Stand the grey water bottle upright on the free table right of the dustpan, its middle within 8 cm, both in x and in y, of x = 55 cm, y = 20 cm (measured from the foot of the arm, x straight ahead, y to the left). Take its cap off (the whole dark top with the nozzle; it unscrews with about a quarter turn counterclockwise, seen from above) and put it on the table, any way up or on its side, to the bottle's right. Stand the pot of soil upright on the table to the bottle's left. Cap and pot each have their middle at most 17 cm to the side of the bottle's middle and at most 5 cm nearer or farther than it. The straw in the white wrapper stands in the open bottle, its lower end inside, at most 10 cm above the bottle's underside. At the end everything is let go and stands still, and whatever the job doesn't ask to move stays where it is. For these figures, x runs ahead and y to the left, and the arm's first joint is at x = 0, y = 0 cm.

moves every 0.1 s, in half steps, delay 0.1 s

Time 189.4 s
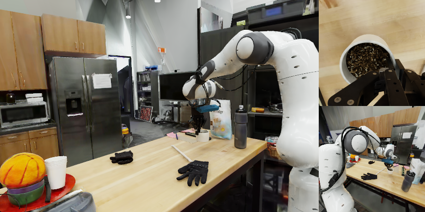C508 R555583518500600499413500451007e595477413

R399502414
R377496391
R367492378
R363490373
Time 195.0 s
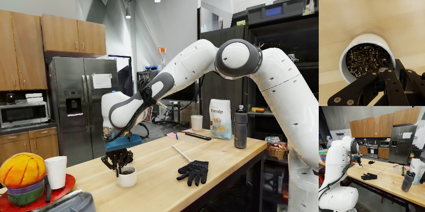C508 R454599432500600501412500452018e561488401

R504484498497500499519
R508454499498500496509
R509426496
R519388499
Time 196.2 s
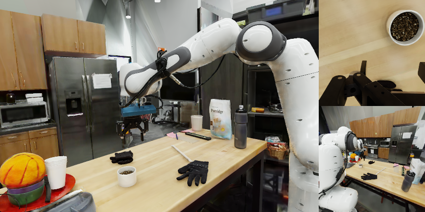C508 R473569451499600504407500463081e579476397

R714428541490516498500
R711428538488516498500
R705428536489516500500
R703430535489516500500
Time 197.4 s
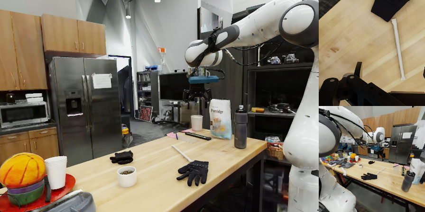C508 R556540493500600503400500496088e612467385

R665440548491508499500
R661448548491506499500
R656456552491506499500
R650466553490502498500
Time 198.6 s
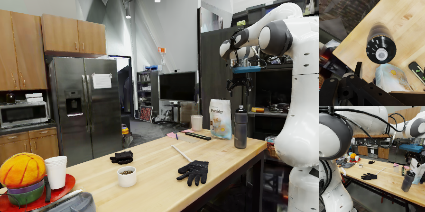C508 R622533525504600503400504508088e611471403

R506548500493494509500
R493528494496494510500
R489510489498496512500
R489498483498496512500
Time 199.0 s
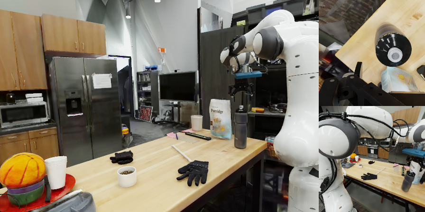C508 R625540527506600500400506507088e610472407

R490492480499496513500
R490492480499496513500
R490492480499496513500
R490492480498496512500
R488492481498494512500
R488492481498494512500
R488492481498496512500
R488492481498496512500
R488492481498496512500
R488492481498496512500
R486514482498496512500
R486536482498496512500
R488558481500496511500
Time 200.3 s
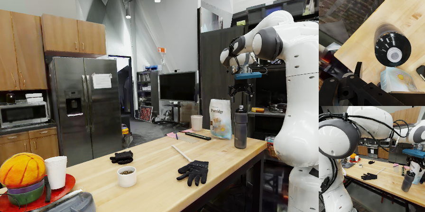C508 R624541527504600500400504507088e610472407

R490572482499496509500
R490562480499496509500
R490546480499496509500
R489528483499496509500
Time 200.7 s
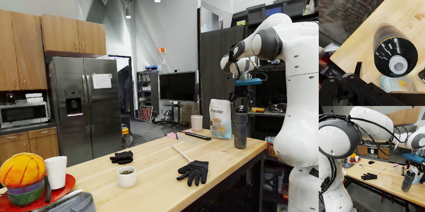C508 R624551527504600500400504507088e610473408

R489520483499496509500
R489510485499498509460
R489506485499498509460
R489504485499498509460
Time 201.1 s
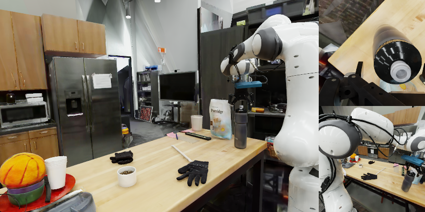C508 R624553527504600500400504506076e610473408

R489502485499498509460
R489502485499498507460
R491502484499498507460
R491502484499498507460
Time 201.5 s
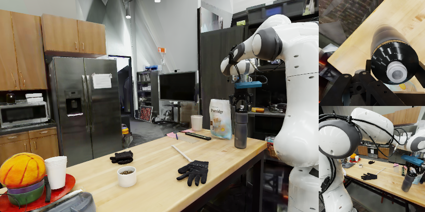C508 R624553527503600500400503507065e610473408

R491502484499498507460
R491502484499498507490
R491502484499498507490
R491502484499498507490
R492502486499498507490
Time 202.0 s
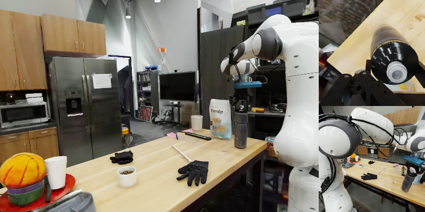C508 R624553527503600500400503506065e610473408

R492478486500498504490
R491452489
R494430490
R494410490
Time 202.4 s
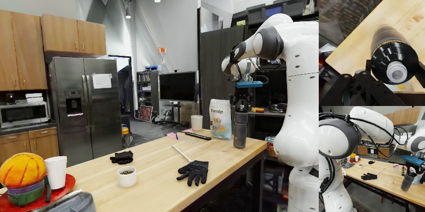C508 R624551526501600501400501506065e610472406

R495422493
R497442497
R497464497
R497478499
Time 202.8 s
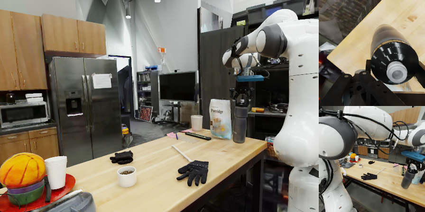C508 R623543525499600502400499505065e611471404

R497482499
R497482499
R500482500
R500482500
R500482500
R500482500
R500482500
R501482502
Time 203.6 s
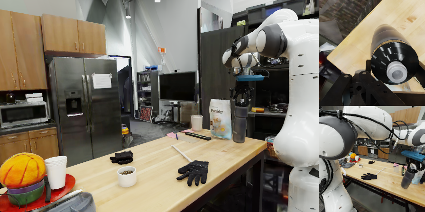C508 R623542525499600501400499505065e611471404

R502488504
R502494504
R503500503
R503502503
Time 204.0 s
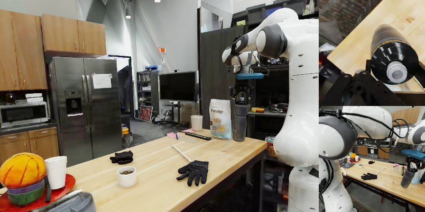C508 R622541524499600501400499505065e611471404

R504502505
R504502505
R504500505
R504500505
R503500503
R503500503
R503500503
R503500503
R487500495
R470500484
R439500469499504498490
R417500452499506498490
R391500430499508498490
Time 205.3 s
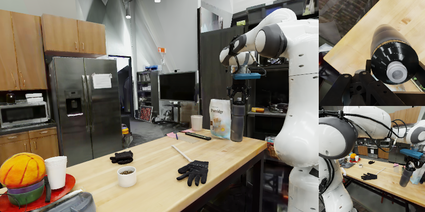C508 R615541524499600499400499505065e610471403

R373498412501508497490
R360498398502508499490
R353500390502508499490
R352502388504508498490
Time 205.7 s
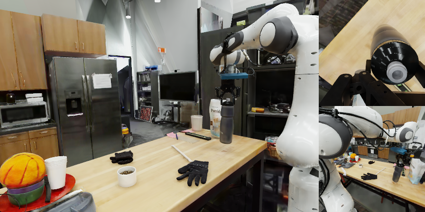C508 R596540515500600498400500507065e610469397

R355504389504508498490
R356506393504510498490
R358506397504510498490
R359506400506510498490
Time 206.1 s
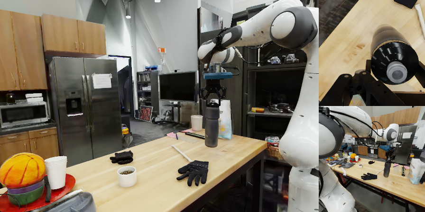C508 R568539499499600498401500510065e611468389

R358506403506510498490
R357506406506510498490
R356506408504510500490
R355506411504510500490
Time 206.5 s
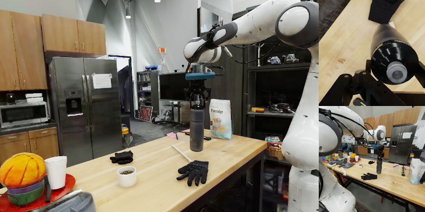C508 R544539485501600498401501513065e609468386

R354508413503510501490
R348508416503512503490
R340506421502512504490
R333504426502512504490
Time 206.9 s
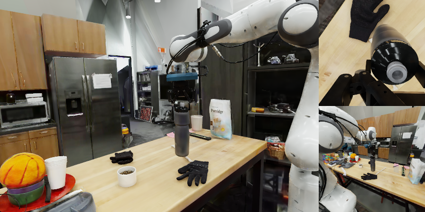C508 R523539471502600500401502516065e605468386

R330504430500512504490
R334510434500512504490
R341514436498510505490
R372536451497510503490
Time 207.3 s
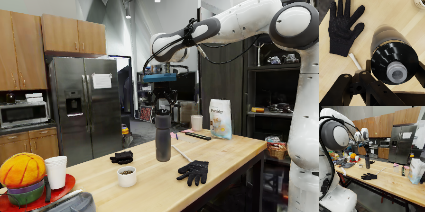C508 R499540458501600501402501519065e597469389

R399556466497508503490
R436564486499508503490
R459564500502506504490
R476550505502506504490
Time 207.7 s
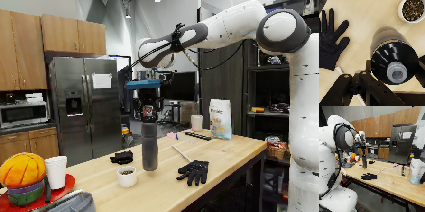C508 R488548453502600499402502520065e590471393

R487540505502504506490
R493534503504504505490
R496534502504504505490
R498526501504504505490
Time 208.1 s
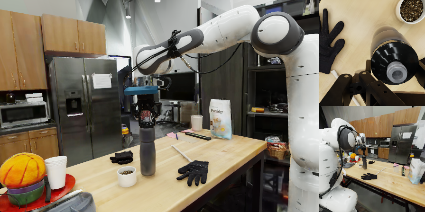C508 R486552454502600498402502521065e588472394

R498520501503504503490
R500514500503504503490
R500516500503504503490
R500516500503504503490
R500516500503504503490
R500516500503504503490
R500516500503504503490
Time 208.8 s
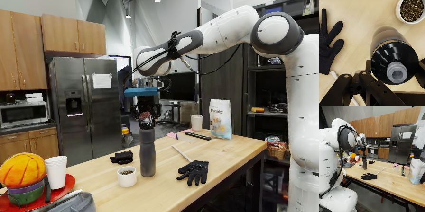C508 R486553454502600498402502521065e588472394

R500516500
R502514499
R500514500
R500514500
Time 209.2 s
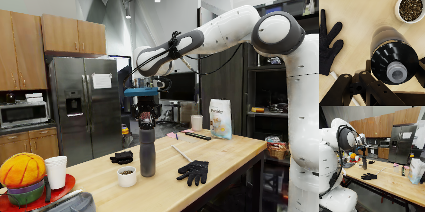C508 R486553454501600499403501522065e588472394

R500514500
R498514501
R498518501501462502490
R498520501501422502490
R500520500501390502490
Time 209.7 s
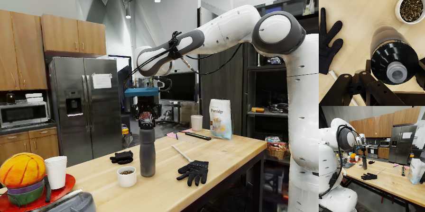C508 R486553454501600499400501510065e589472394

R501520502501376502490
R503520501501368502490
R503520503500366500490
R505520502500364500490
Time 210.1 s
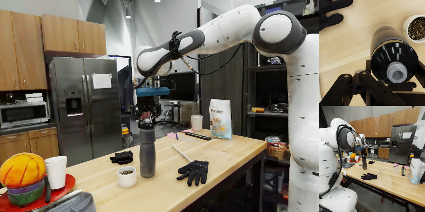C508 R485553453500600500414500449065e589472394

R507520501499364498490
R510520502499364498490
R512520502499364498490
R514520503498364496490
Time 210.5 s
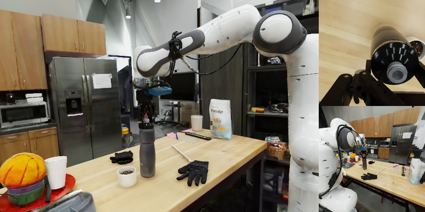C508 R484553453499600501464500407065e589472393

R517520504498364496490
R517508504498404496490
R517494504498442496490
R517476504498472496490
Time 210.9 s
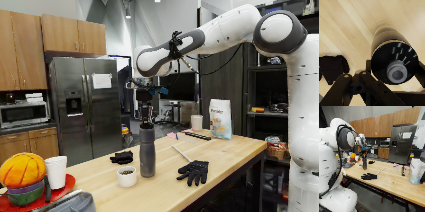C508 R484552453499600501513501401065e589472393

R516460502497484497490
R515444500497490497490
R515430500497492497490
R513440499497494497490
